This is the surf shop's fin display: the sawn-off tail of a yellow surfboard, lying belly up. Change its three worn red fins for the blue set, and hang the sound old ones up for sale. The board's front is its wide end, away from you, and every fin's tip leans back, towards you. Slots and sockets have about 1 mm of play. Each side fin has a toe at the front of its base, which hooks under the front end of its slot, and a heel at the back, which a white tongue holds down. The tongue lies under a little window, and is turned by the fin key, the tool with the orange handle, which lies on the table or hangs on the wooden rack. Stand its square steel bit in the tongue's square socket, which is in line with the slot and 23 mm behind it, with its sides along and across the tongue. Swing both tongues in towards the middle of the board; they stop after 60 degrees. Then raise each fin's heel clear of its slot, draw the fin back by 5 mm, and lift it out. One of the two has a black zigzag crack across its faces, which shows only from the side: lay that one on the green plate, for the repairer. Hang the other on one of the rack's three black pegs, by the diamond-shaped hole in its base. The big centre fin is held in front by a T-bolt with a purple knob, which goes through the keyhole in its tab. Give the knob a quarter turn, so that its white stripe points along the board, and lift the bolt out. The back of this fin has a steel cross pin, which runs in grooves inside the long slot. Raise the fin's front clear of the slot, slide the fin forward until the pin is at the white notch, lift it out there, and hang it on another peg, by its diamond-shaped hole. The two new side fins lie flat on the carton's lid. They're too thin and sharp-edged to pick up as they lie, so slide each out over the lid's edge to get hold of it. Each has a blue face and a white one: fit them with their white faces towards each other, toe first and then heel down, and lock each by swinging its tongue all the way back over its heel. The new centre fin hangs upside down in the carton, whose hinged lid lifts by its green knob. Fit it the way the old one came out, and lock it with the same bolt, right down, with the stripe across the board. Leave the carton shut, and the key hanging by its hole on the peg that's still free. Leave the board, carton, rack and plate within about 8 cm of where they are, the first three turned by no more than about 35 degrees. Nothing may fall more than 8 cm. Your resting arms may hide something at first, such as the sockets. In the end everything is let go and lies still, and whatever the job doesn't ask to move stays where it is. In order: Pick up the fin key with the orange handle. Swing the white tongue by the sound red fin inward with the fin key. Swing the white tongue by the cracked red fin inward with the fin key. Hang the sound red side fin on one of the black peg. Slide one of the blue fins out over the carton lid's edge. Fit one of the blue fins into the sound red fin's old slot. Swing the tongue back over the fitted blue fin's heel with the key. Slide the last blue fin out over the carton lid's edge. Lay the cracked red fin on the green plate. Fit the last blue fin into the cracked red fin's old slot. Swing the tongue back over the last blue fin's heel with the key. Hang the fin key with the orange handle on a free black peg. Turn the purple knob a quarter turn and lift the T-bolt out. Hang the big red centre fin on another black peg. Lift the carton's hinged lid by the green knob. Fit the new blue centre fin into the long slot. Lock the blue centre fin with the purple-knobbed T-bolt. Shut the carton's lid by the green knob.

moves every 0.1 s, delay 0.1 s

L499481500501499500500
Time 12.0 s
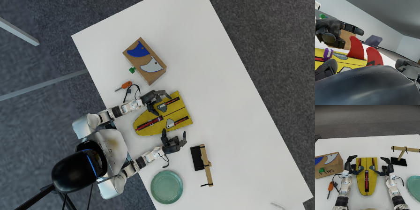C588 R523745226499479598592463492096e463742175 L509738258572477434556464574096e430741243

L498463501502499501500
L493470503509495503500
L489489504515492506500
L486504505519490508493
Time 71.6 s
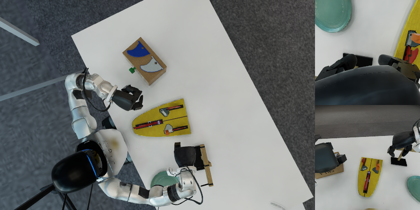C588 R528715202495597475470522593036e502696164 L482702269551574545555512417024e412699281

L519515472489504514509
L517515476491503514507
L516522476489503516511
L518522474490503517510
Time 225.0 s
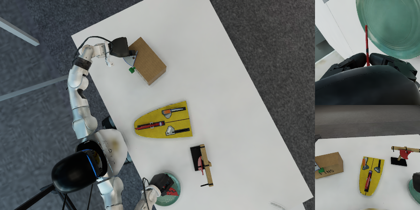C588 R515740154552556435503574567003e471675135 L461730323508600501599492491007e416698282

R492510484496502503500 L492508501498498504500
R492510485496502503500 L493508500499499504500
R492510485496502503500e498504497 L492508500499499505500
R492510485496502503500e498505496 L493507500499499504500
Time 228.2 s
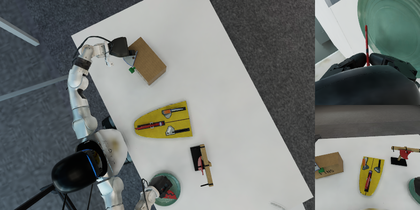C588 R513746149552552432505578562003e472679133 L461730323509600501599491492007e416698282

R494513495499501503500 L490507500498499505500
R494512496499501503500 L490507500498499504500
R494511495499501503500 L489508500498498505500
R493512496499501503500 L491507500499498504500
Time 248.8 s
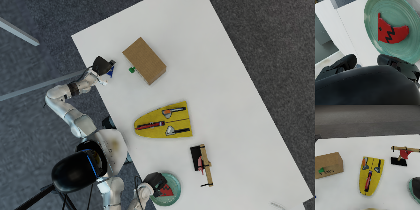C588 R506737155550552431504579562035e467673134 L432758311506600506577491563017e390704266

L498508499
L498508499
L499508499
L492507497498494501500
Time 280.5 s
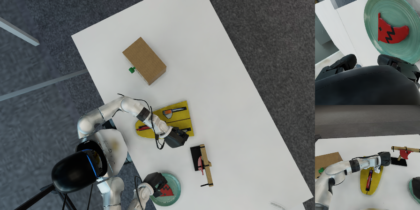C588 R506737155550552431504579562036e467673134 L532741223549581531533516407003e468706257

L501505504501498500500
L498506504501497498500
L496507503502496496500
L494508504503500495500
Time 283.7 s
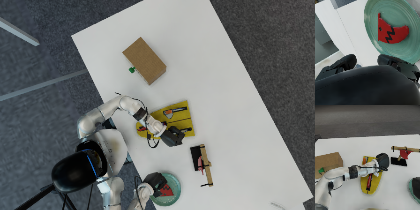C588 R506737155550552431504579562036e467673134 L531741224565568533538508408003e464712259

L501497502
L501497502
L501497502
L501497501
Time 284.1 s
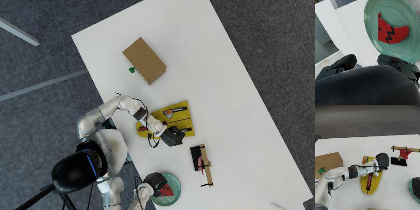C588 R506737155550552431504579562036e467673134 L531741224564570532538508408003e464711259

L501497501
L501497502
L501497501
L501497501
L502497501
L501497501
L501497501
L501497501
L501497501
L501497501
L501498501
L502498501
L501498501
L501498501
L501498501
L501498500
L501498500
L501498500
L501498500
L501498500
L501498500
L501498501
hold
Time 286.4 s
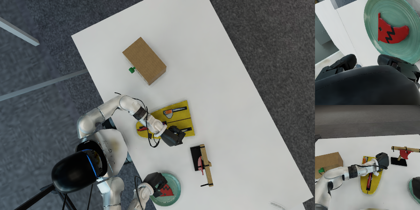C588 R506737155550552431504579562036e467673134 L531741225564570532538507408003e464711260

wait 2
L501500500
L501501500
L501502500
L501503500
L502503500
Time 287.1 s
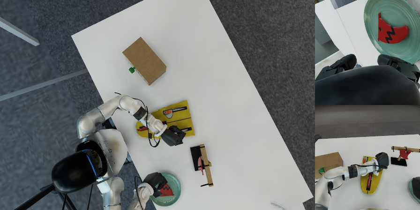C588 R506737155550552431504579562036e467673134 L532741225564570532539507408003e464711259

L503503500
L503502500
L504502500
L504501500
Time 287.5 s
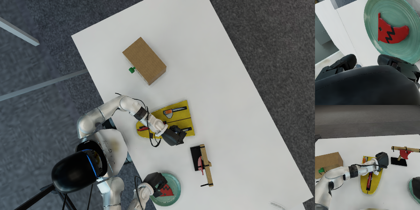C588 R506737155550552431504579562036e467673134 L533741225564570532539507408003e465711259

L504501500
L502501500
hold
hold
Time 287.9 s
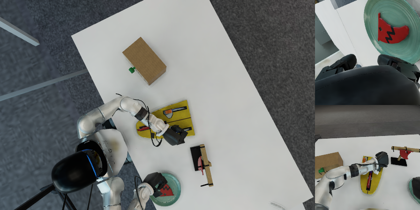C588 R506737155550552431504579562036e467673134 L534741226564570532539507408003e465711258

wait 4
L499502498501499499500
L497503498501498497500
L496504499501500496500
L495505500501503496500
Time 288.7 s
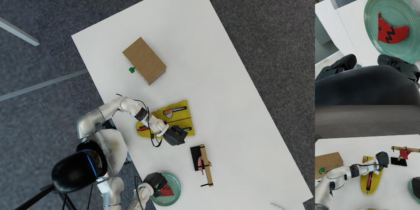C588 R506737155550552431504579562036e467673134 L534742225564569533540506409003e465712258

L495505499501502497500
L495506497502499497500
L494506497502498497500
L494507498502500497500
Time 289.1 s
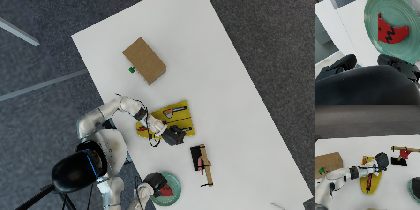C588 R506737155550552431504579562036e467673134 L533742225567566534541505409003e464713258

L493508498
L493509498501502498500
L494508498
L495507498
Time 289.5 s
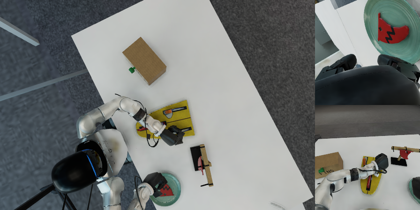C588 R506737155550552431504579562036e467673134 L532743225570562534541504409003e463715258

L495507498
L496507498
L496507498
L496506498
L496506498
L496506498
L496506498
L496507498
L496506498
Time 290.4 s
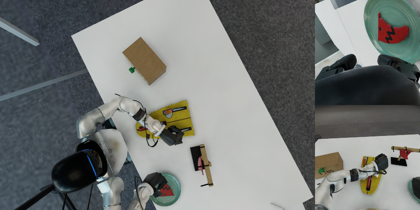C588 R506737155550552431504579562036e467673134 L532743225571562534541504409003e463715258

L497505499
L497505499
L497505499
L497505499
L498505499
L498505499
L498505499
L498505499
L498505499
L498505499
L498505500
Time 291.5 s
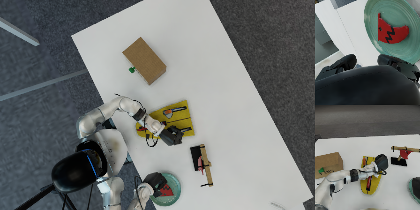C588 R506737155550552431504579562036e467673134 L531743225571562534540504409003e463715258

L498504501
L499503501
L499503501
L499502501
L499502501
L499502501
L499502501
L499502501
L500502501
L500502501
L500502501
L500502501
L500501501500500501536
L500500500500500500536
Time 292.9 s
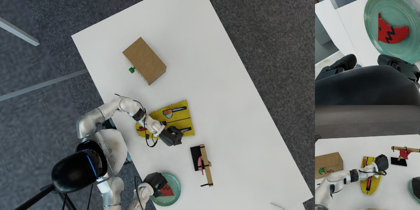C588 R506737155550552431504579562036e467673134 L531744224571562534540505408005e463716258

L500498500499500499528
L504490499498500496518
L504490499498500496512
L504490499498500496509
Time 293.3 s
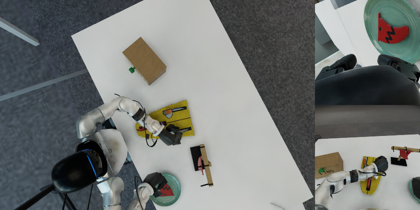C588 R506737155550552431504579562036e467673134 L530747225568564535540507408026e462716258

L504490499498500496507
L504490499498500496506
L504490499498500496505
L504491499499500497505
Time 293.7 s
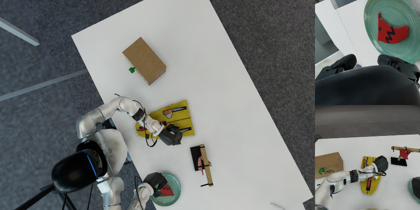C588 R506737155550552431504579562036e467673134 L530746225569564534540506408029e462716258

L503493499499500498505
L502495499499500499505
L502496499499500499505
L502496499500500499505
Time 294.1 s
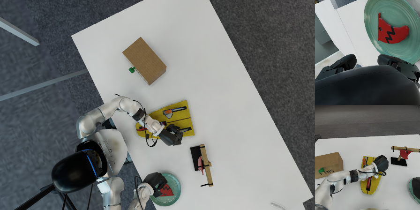C588 R506737155550552431504579562036e467673134 L530745225570563534540506408030e463716258

L501496499500500499505
L501496499500500499505
L501496499
L502497500
L502497500
L501497500
L501497500
L501497500
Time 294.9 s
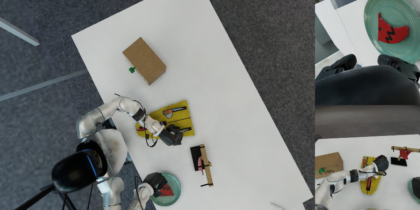C588 R506737155550552431504579562036e467673134 L530745224570563534540505408030e463716258

L501498500
L502498500
L502498500
L501498501
L501497500
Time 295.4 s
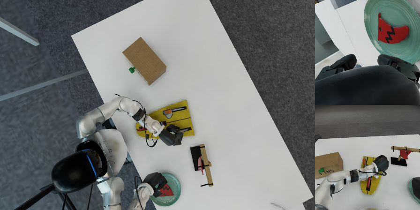C588 R506737155550552431504579562036e467673134 L531745225570563534540505408030e463716258

L501497500
L501498500
L501498500
L496494498
L491489495
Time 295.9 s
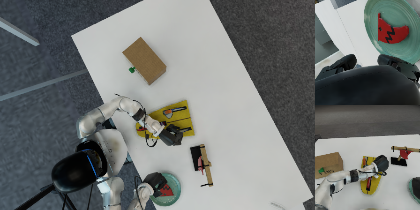C588 R506737155550552431504579562036e467673134 L530745225570563534540505408030e463716258

L486484492
L483482490
L483481494498498500505
L485480497496494501505
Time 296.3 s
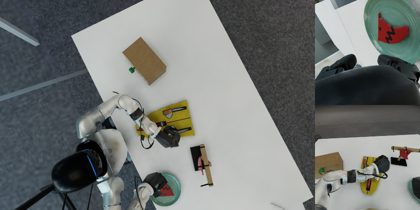C588 R506737155550552431504579562036e467673134 L526740223569564535541505409030e462714261

L490479505492488503505
L494478511489484504505
L496481516487482505506
L497483517487481505506
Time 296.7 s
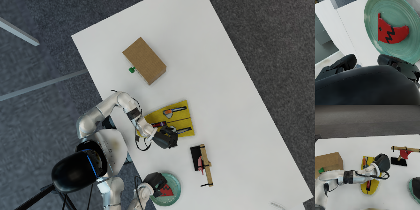C588 R506737155550552431504579562036e467673134 L522734225561569538553500415031e461713263

L497485517487481505506
L497487517487480506506
L496489518487480506506
L496490518487480506506
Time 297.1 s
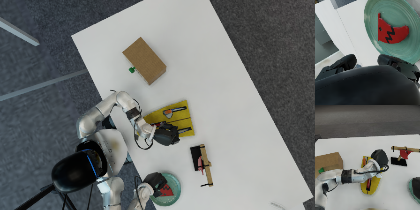C588 R506737155550552431504579562036e467673134 L521730231547579540572493430032e460712264

L496491517487481505506
L497492517487481505506
L497494517487481505507
L496495517487481506506
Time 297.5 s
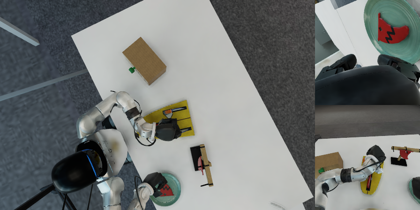C588 R506737155550552431504579562036e467673134 L519727236532587538586490450033e461712264

L496497518487480506506
L496498518487480506506
L497499518488480505506
L497499518488481505505
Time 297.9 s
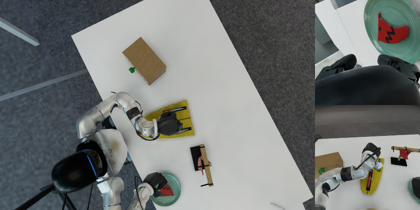C588 R506737155550552431504579562036e467673134 L518727242517594530596491473035e461712263

L498500516489482505505
L498500514490484504505
L499500512492487503505
L499501510494489502505
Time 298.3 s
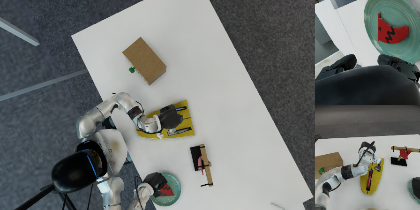C588 R506737155550552431504579562036e467673134 L517727248505598520600496494035e462712262

L499501508494491502505
L499501508495491502505
L499501509495491502505
L499502507496492502505
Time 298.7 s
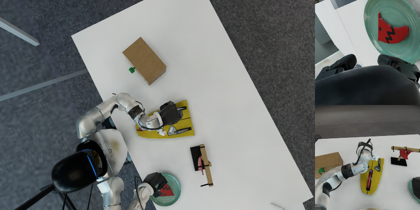C588 R506737155550552431504579562036e467673134 L516728251500599513600499506035e462712262

L500500504498496501505
L501499501499498500505
L501498501500500499505
L501498501501500499505
